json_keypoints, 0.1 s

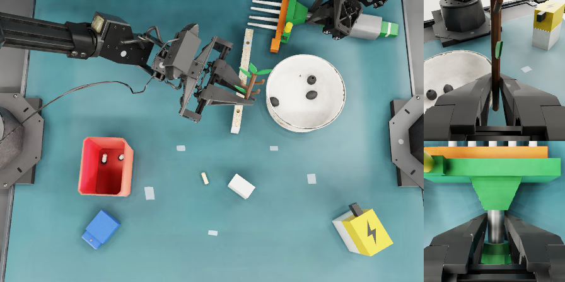R 293 -216 26, 11 53 -84, 98 -19 0, 16. L 56 -52 147, -37 -91 -18, -92 39 -8, 4. Camera -158 7 791, 20 0 -98, 1 -100 0
{"right": {"points": [280.0, -280.3, 126.5, 275.4, -212.6, 25.9, 310.7, -219.6, 26.0]}, "left": {"points": [100.1, 57.3, 168.0, 44.4, -47.4, 145.9, 66.6, -56.8, 147.9]}}

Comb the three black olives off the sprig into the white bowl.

{"right": {"points": [280.0, -280.3, 126.4, 282.9, -214.0, 25.9, 303.2, -218.1, 25.9]}, "left": {"points": [101.1, 62.1, 142.2, 46.7, -43.2, 121.0, 65.2, -50.9, 120.9]}}
